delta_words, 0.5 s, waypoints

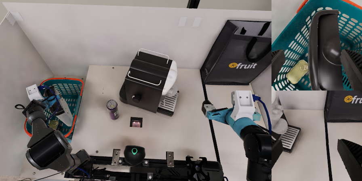R 333 579 283, 6 62 78, 100 -5 -4, 93. L -474 809 403, -31 79 53, 87 0 50, 93. Camera 1072, 1 86 51, 100 -1 0

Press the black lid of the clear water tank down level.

R right 0 L right 14 down 9 near 20 tipnear 1 tipright 1 open 1
